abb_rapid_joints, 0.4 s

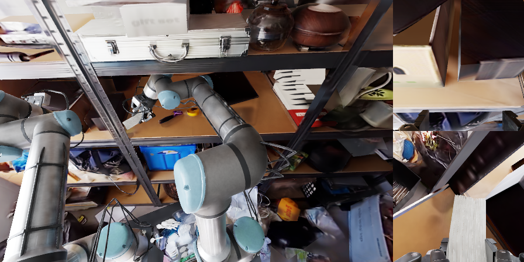R joints 109 -76 81 -105 -56 58, 501 225 54, -3 58 -81, 59 67 45, 46. L joints 108 -114 107 -110 -100 -163, 380 464 120, 48 -3 -88, -3 -100 2, 88. Camera -129 -66 637, 67 -1 -74, -3 -100 -2
T_ROB_R: MoveAbsJ [109.4,-76.4,81.0,-105.5,-56.1,58.3], vmax, fine, tool0;
T_ROB_R: g_MoveTo 45.8;
T_ROB_L: MoveAbsJ [107.7,-113.7,106.6,-109.8,-99.7,-163.3], vmax, fine, tool0;
T_ROB_L: g_MoveTo 87.6;

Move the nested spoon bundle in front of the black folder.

T_ROB_R: MoveAbsJ [106.2,-78.3,82.7,-104.8,-56.4,58.1], vmax, fine, tool0;
T_ROB_R: g_MoveTo 5.5;
